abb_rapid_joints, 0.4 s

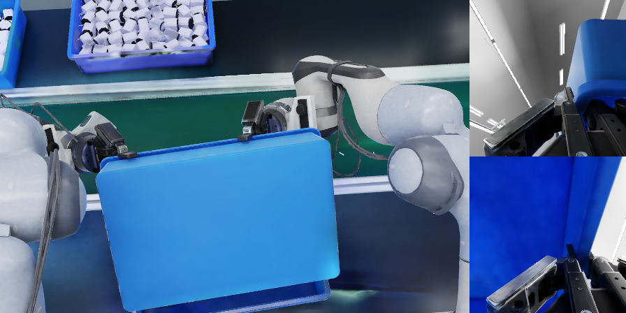R joints -5 64 23 -84 76 46 -4, 450 -21 320, -58 42 70, 78 5 62, 12. L joints -9 48 22 -106 -81 26 20, 430 191 321, -43 -66 62, -79 -6 -62, 12. Camera 51 31 1081, 44 -4 -90, -8 -100 0
T_ROB_R: MoveAbsJ [-4.8,63.6,23.0,-84.4,76.4,45.8,-3.8], vmax, fine, tool0;
T_ROB_R: g_MoveTo 12.0;
T_ROB_L: MoveAbsJ [-9.5,48.2,21.8,-105.5,-80.7,25.7,20.1], vmax, fine, tool0;
T_ROB_L: g_MoveTo 11.8;

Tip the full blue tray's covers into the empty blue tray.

T_ROB_R: MoveAbsJ [-4.8,63.2,22.7,-84.7,75.9,45.8,-4.4], vmax, fine, tool0;
T_ROB_R: g_MoveTo 0.1;
T_ROB_L: g_MoveTo 0.0;
